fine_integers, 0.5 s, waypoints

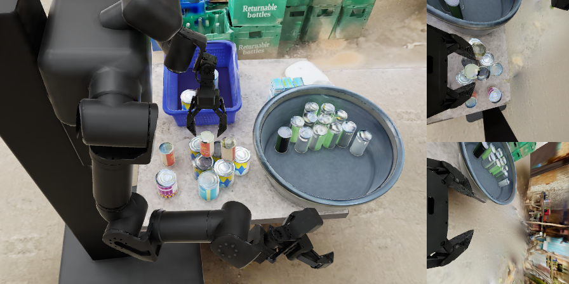R 488 -321 206, 79 23 -57, 28 -96 -1, 95. L 197 70 185, -7 -40 -91, -99 15 1, 70. Camera 136 -694 1222, 6 58 -81, 99 -11 0
48795,-32120,20619,-26402,-3625,-13812,9460,19700,6997,18521,18291,-21119,3759,7022

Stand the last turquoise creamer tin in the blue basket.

48795,-32120,20619,-26402,-3625,-13812,9460,19147,-2371,13026,16171,-23744,2493,9430
